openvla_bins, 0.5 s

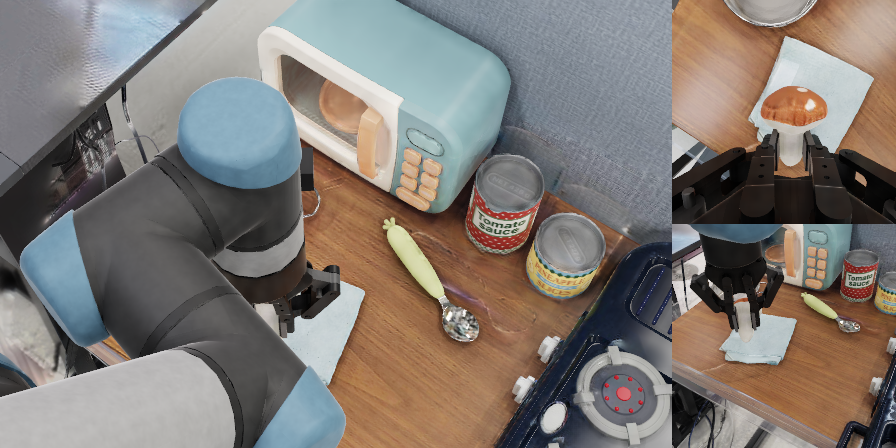R -61 86 855, 0 51 86, 100 -2 1, 20. Camera 847, 0 -51 -86

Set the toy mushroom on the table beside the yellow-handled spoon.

128 128 128 128 128 128 0
